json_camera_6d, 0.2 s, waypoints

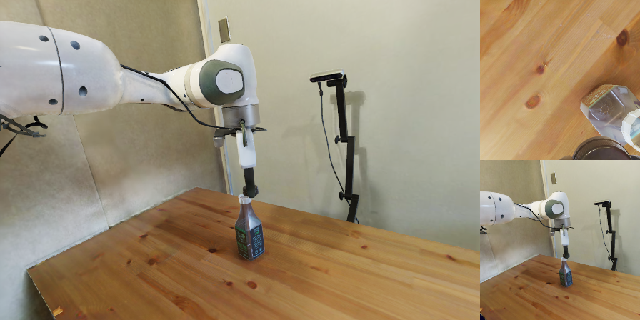R 26 75 630, 12 96 25, -3 -25 97, 40. Camera 472, -12 -96 -27
{"arm": {"position": [0.026, 0.075, 0.630], "rotation": [-0.992, 0.122, 0.004, -0.027, -0.248, 0.968], "gripper": 0.040}}

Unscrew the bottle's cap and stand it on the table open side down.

{"arm": {"position": [0.015, 0.109, 0.586], "rotation": [-0.986, 0.080, 0.147, 0.119, -0.281, 0.952], "gripper": 0.029}}
